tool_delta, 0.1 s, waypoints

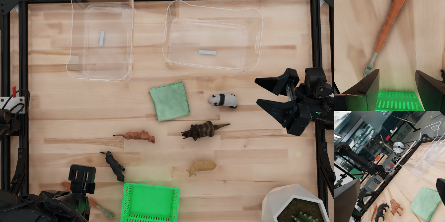R 205 661 67, -97 0 25, 17 75 64, 80. L -217 785 -210, 11 99 -11, 14 9 99, 38. Camera 870, -1 100 4, 100 1 0

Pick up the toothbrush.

L510484512497507526495
